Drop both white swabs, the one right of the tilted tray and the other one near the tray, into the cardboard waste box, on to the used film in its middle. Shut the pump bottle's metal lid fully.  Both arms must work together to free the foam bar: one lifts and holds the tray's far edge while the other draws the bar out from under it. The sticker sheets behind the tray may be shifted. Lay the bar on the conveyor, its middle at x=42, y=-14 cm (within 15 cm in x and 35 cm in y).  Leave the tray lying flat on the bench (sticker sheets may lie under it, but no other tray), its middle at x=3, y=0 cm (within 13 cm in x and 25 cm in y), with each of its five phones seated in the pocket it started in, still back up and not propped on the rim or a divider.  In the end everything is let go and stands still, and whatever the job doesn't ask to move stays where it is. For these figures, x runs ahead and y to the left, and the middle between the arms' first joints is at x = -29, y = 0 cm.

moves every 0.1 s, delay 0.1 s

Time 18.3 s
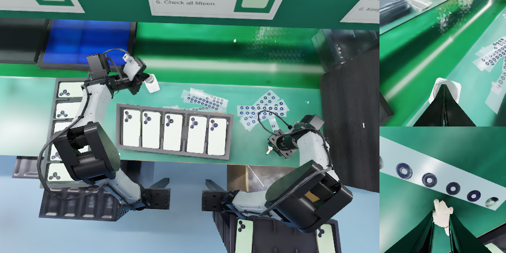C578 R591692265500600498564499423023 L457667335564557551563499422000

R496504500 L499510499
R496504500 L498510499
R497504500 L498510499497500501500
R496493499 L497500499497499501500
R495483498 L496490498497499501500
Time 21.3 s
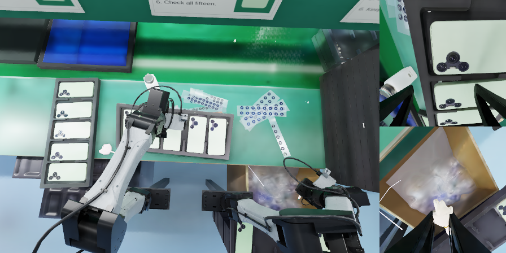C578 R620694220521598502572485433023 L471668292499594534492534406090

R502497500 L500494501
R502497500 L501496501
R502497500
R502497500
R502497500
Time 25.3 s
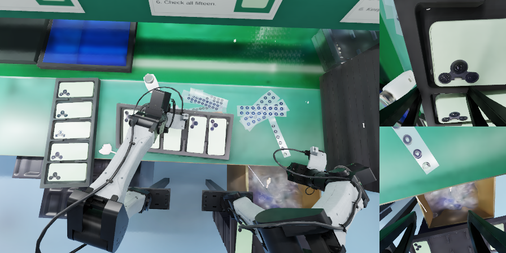C578 R605676241508599514598495479074 L472673294500593537490536407066

R454490567508453505500 L499492495507500499490
R452494568507453506500 L499484491513499499490
R450500567506453508500 L498478488517499499490
R449502566505453508500 L497475485520499499490
R448501565505453508500 L497474483522499499490
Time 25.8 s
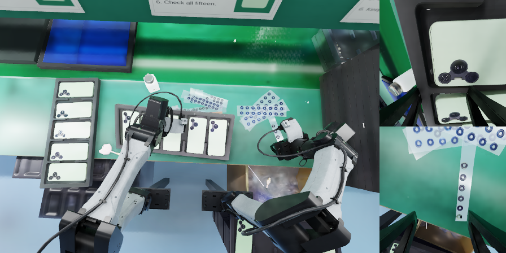C578 R588672268489597522591501541074 L472669292503587549491549413066

R449501560506453508500 L497475481522498499490
R450503555506453508500 L497476481522498499490
R447506548506453509500 L497478480522498499490
R443509545506453509500 L496479480521498499490
R442513532505455508500 L497482482518498499490
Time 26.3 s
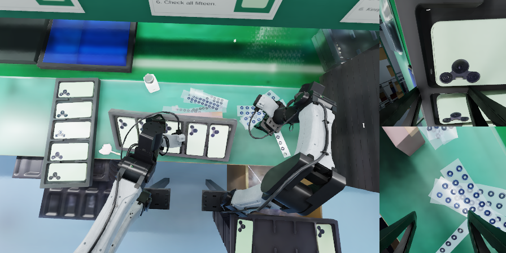C578 R569671292469594513550504586074 L471661283506569573493573432066

R443516521505456508500 L497485485515498499490
R454516510504464507500 L497489492510498500490
R464514506504471506500 L498492497506498500490
R478510502502482505500 L498493500504498500490
R486507500501489504500 L498494500503498500490
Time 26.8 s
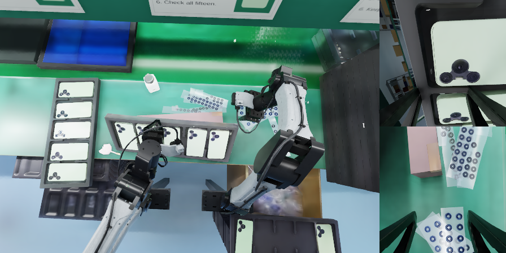C578 R552675300458591501505501600074 L470658279507558581494581442066

R491506499499494503500 L498494500503498500490
R492506499498497502500 L498494500503498500490
R492507499498498502500 L498494500503498500490
R492507498498498502500 L498495501502498500490
R493506498498498502500 L498495501
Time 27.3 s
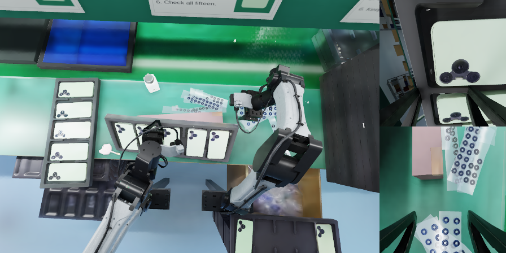C578 R551676301457590500499499600074 L470658278506557582494582443066

R495504498 L499495501
R498503498 L499495501
R499502498 L499495501
R499501498 L499495502
R499501498 L499496502
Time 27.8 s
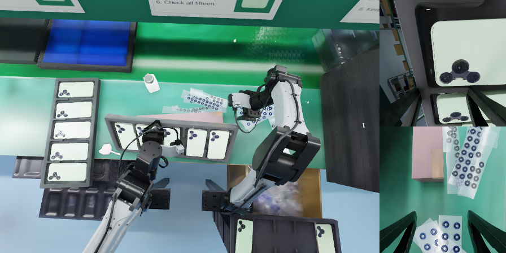C578 R549677301456590499497500600074 L470658278506557582494582443066

R500501498 L499496501
R500501498 L499496501
L499496501
L499496501
L499496501
L499496501
L499496501
L499496501
R492507496500501502500 L499496501
R484512493499501505500 L500496501
R474517490500502508500 L501496501
R469515491501503510500 L501496502
R471510491501504509500 L500496502
R473502496502504508500 L501496501
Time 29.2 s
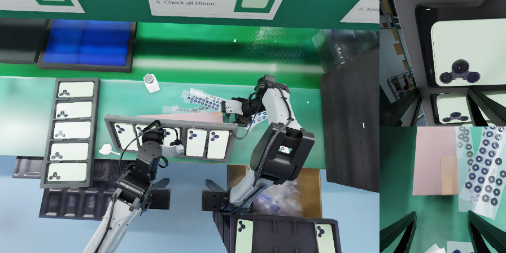C578 R542686296449586495497503600074 L470658278505557582494582443066

R475496500503504507500 L501496501
R478493502504504506500 L501496501
R481491503504504505500 L501496501
R487490503503503503500 L501496501
R487490502503502503500 L501497502
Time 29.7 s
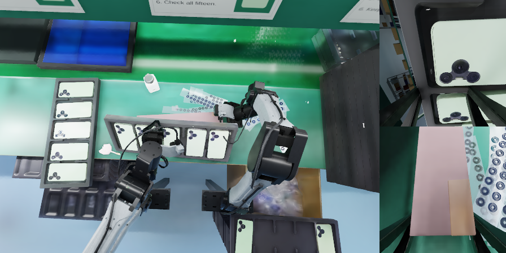C578 R533690294442581497499503600074 L470658278505557582494582443066

R488491503503502502500 L501496502
R488492502503502502500 L502497501
R487492502503501502500 L502497501
R487493502502501502500 L502497501
R487493502 L501497501
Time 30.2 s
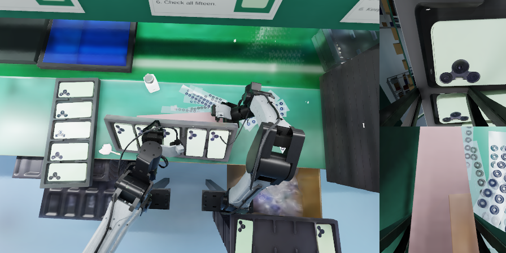C578 R530690294439580498500503600074 L470658278505557582494582443066

R490493502 L501497501
R494493502 L501497501
R497493502502502500500 L502498501
R497492503 L502499501
R497492503
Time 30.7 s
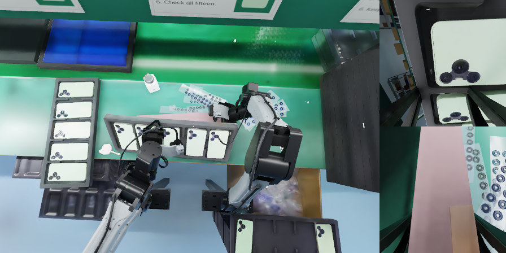C578 R528690293439579497500503600074 L470657278505557582494582443066

R497492502
R498493502
R500493503
R501494504
R502496504
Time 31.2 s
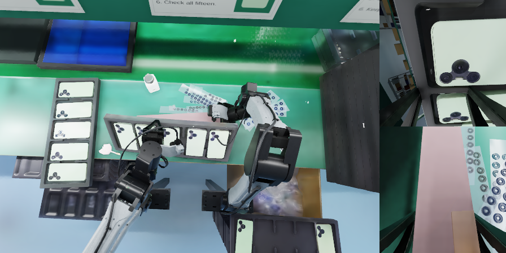C578 R527689293439579498500503600074 L470657278505557582494582444066

R502497503
R501499502
R501499502
R501499502
R501499501
R501499501
R501499501
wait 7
R500500501501500500460
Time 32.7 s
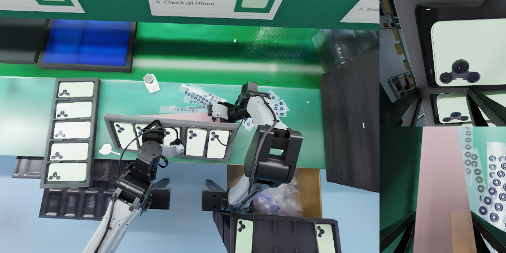C578 R526689293439579499501502600074 L470657278505557582494582444066

R500500501501500500460
R500500500500500500460
R500501499499500500460
R500501499499500500460
R500501499499500500460
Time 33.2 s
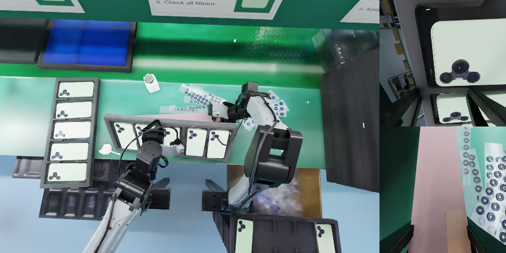C578 R527688294439579500501501600048 L470657278505557582494582444066

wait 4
R510497500500501500490
R519493502500502500490
R535487506501503500490
R546482511504504500490
R558484514505507499490
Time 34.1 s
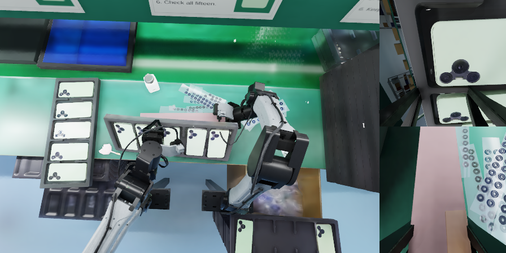C578 R533685293438578500505505600048 L470657278505557582494582444066

R564488514504510499490
R567493520502514499490 L501502505497500500490
R567498526501517499490 L502504510493500501490
R546505545500521500490 L505509518487501501490
R526508560498526501490 L506513523483500502490
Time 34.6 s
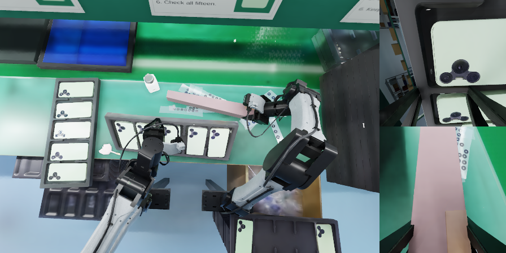C578 R561677301441579517526498596048 L471658281504560580494580440066

R503512572496528503490 L509517526479501501490
R487512575495530505490 L512520527478501501490
R480513575494530507490 L514524527477501501490
R480514573492531508490 L516527525476501500490
R486517564492530507490 L515531522476501500490
